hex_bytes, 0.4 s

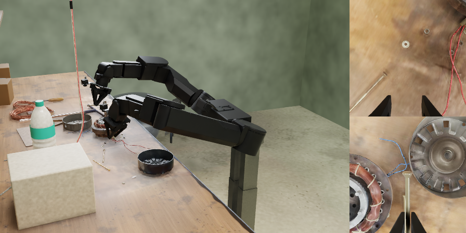R -377 617 1876, -30 93 -20, -62 -3 78, 6. L -267 680 1629, -31 92 24, 64 2 77, 29. Base. Camera 750, 0 34 94, 100 0 0

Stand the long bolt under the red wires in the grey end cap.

9BA9678C983B8517DBFFF90B7DA8F482585F735B2C800800800
